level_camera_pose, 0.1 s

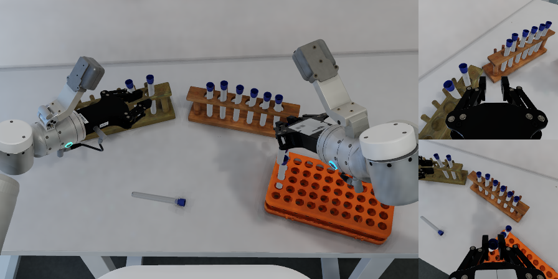R 106 636 456, -34 65 69, 90 -1 45, 14. L -150 727 586, 72 30 62, 65 0 -76, 22. Camera 878, -2 83 56, 100 3 0
R527659364466565569590499545014 L462682397572530562565500424022

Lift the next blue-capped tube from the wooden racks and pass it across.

R527659363467564569590499544000 L457685399570530565568500427023
